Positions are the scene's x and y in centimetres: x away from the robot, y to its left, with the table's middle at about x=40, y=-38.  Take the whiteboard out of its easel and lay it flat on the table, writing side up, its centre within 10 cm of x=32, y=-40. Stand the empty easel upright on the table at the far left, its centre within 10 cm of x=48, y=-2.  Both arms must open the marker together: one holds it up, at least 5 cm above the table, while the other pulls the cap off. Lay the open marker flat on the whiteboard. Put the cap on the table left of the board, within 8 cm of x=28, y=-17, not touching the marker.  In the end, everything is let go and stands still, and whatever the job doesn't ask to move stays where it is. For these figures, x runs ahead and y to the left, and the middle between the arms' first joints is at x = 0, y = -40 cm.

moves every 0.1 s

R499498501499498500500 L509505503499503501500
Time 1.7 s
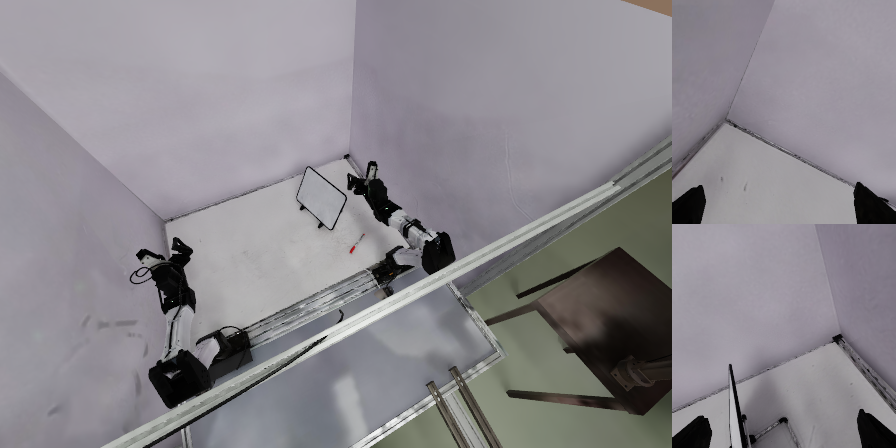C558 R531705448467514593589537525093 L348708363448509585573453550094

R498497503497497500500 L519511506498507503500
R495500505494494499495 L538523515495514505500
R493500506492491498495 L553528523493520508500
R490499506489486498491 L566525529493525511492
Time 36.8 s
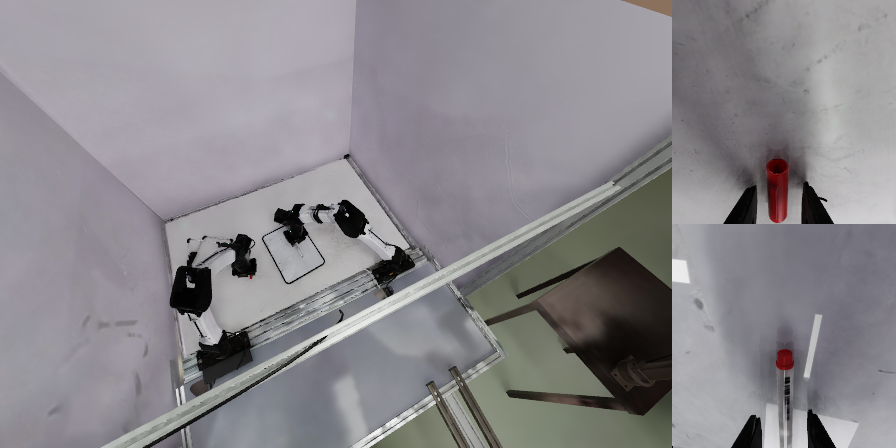C558 R455777399483598492584519551029 L406780361502600499598498518030

R509504500499500496500 L496503504
R509503500499500496500 L496503504
R509503500499500496500 L496502504
R506489501499500498500 L496491507501500502500
R504475502500500499500 L497479510503500502500
R514461501499500498505 L496463505503501502500
R525451499499500497505 L494449498503501502500
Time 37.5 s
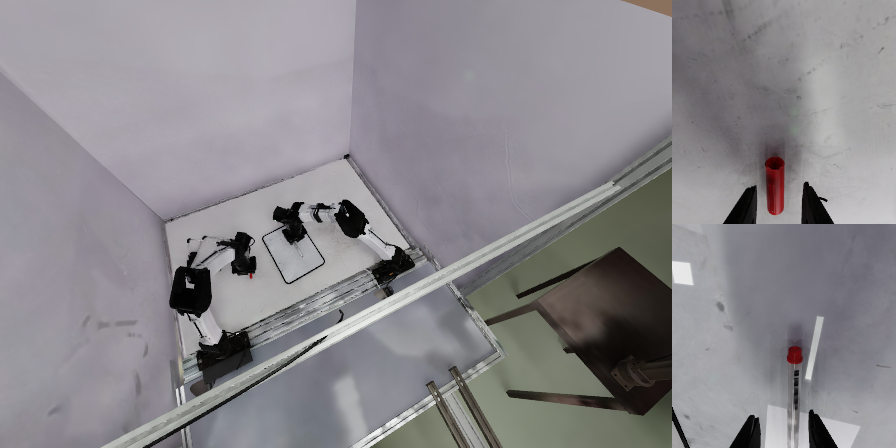C558 R454772399481598492583520551032 L406775363502600501598498518030

R549445492498500494514 L490440476500501502515
R566440488498500493512 L487438459497500502515
R566449488498500493512 L487449457496500502515
R557461490497500493505 L487461461495500502506
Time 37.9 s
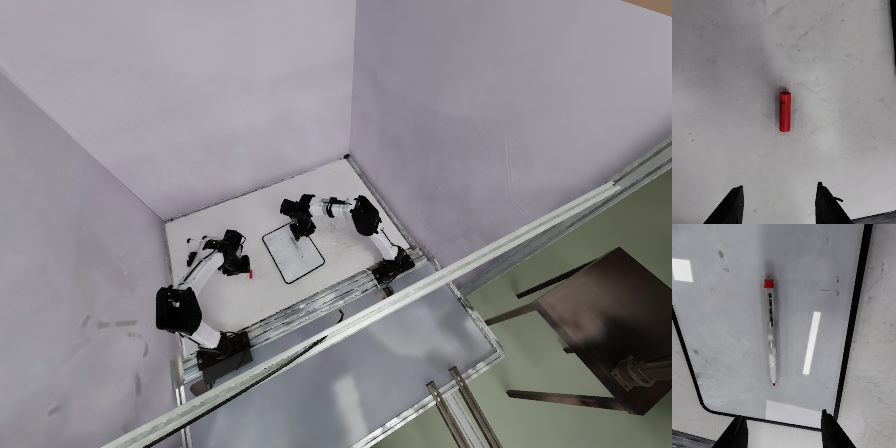C558 R467755396481598493584520551048 L404757356503600505598496518048

R533482495498499494500 L491484474494500502500
R519500497498499494500 L495499484493500503500
R514507497498499493500 L496505492494500502500
R513507498498500494500 L496505495495500502500
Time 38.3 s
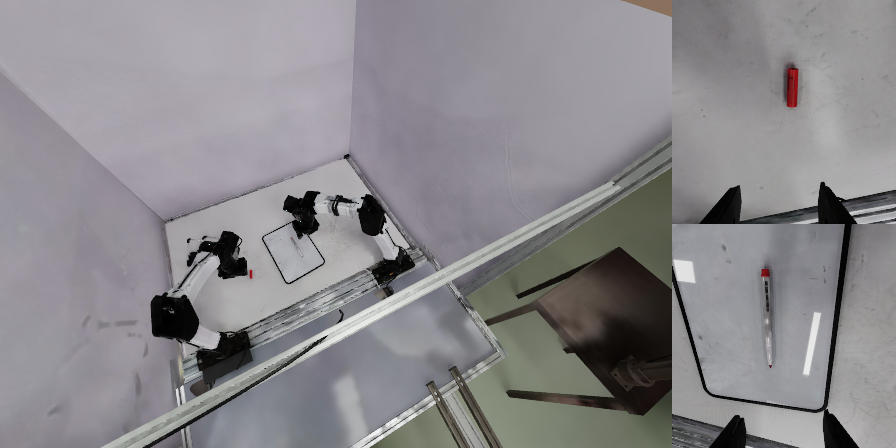C558 R470750396481598493583520551049 L403754352502600503598497518050

R513507497498500494500 L496505496496500502500
R513507498498500494500 L497504496496500502500
R513507498498500494500 L497505497496500502500
R513507498498500494500 L497505497496500502500
R513507498498500494500 L496505497496500502500
R513507497498500494500 L496505497496500502500
R513507498498500494500 L497504497496500502500
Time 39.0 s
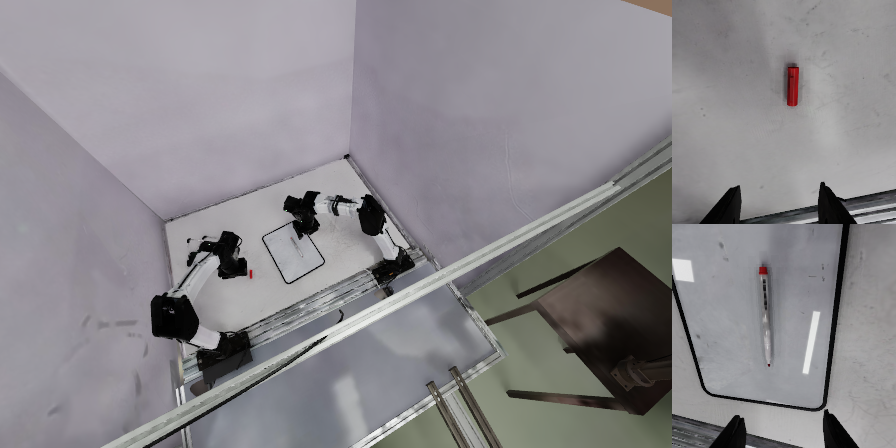C558 R470751396482598492584519551049 L403754352502600502598497518050

R511506498498500495500 L497504497496500502500
R508505499499500496500 L497504497496500502500
R508505499499500496500 L497504497497500502500
R507505499499500496500 L497504498497500502500
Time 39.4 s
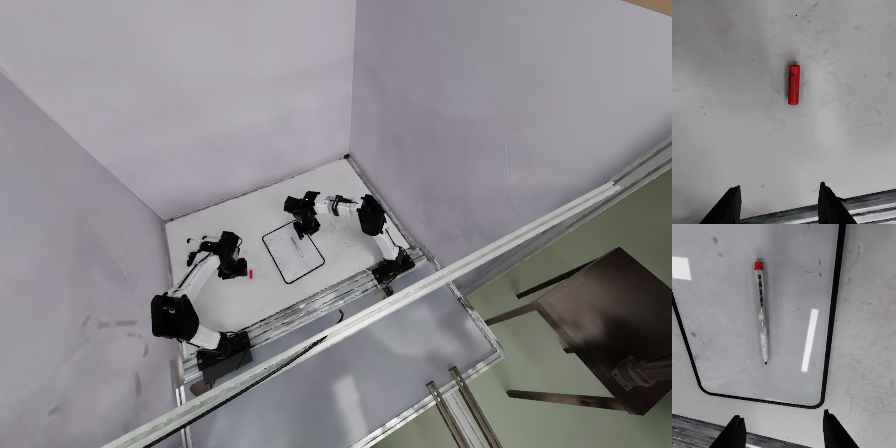C558 R471751396483598492584519551049 L403754351502600502598498518050

R507505499499500496500 L497504498497500502500
R507505499499500497500 L497503498497500502500
R506504500499500497500 L497503498
R506505500499500497500 L497502499
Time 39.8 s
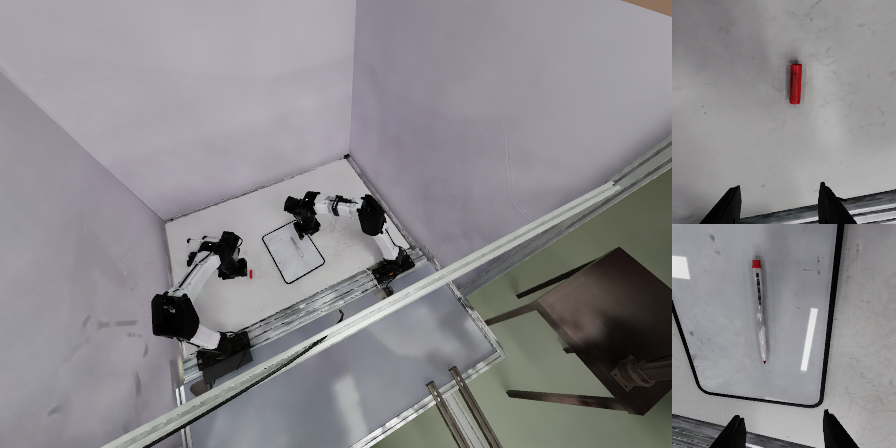C558 R471751395484598492584518551049 L403755351501600501598498518050

R506504500499500497500 L498502499
R506504500499500497500 L498502499
R506504500499500497500 L498502500
R506504500499500497500 L498502500
R506504500499500497500 L498502500
R505504500 L498502500
R504503500 L498501500
R503503501
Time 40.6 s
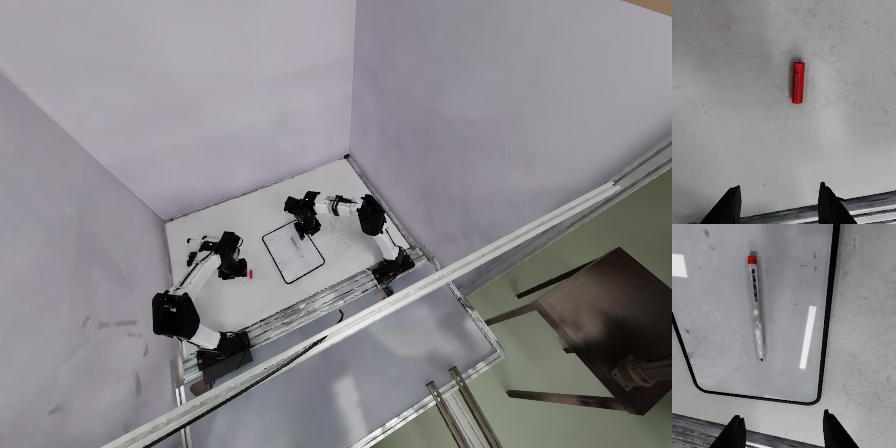C558 R472751395485598491584517551049 L403755351501600499598499518050

R502503501
R501503501 L499498501
R501503501 L499498501
R501503501 L499498502
R501503501 L500498502
R501503500 L500498502
R500503500 L500498502
R501503500 L500498502
R501503500 L500498502
R501503500 L500498502
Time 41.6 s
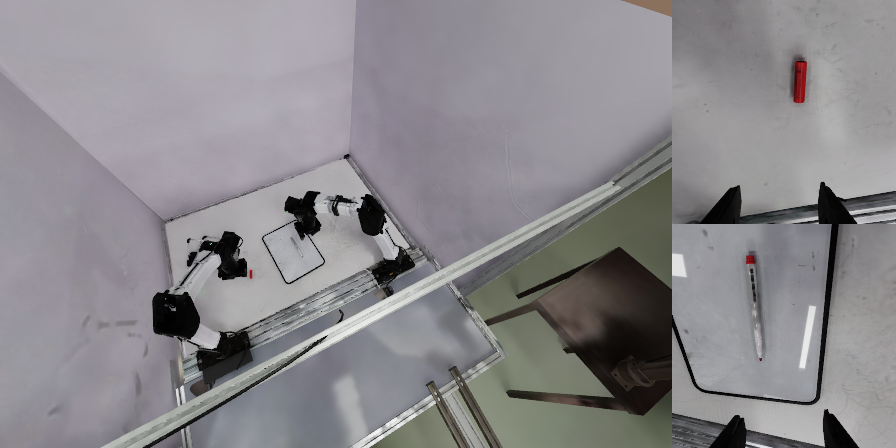C558 R473751395485599491584517551049 L403755351500600499598500518050

R501503500
R501503500
R501503500
R500502500
hold
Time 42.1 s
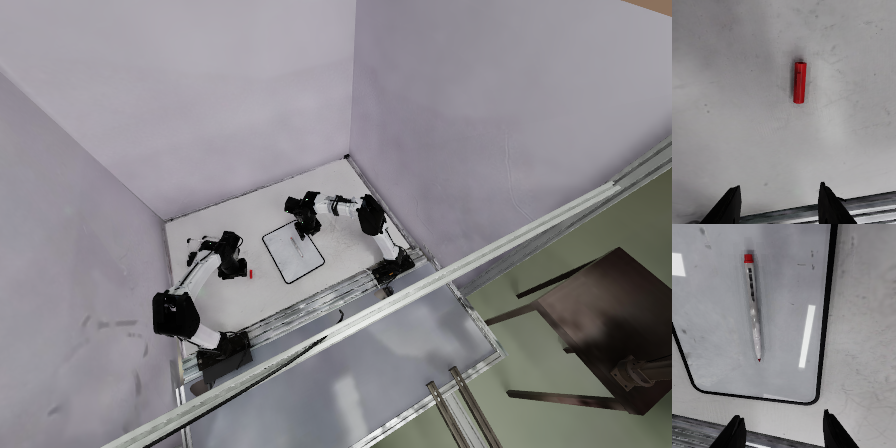C558 R473752395486599491584517551049 L403755351500600499598500518050

hold
hold
hold
hold
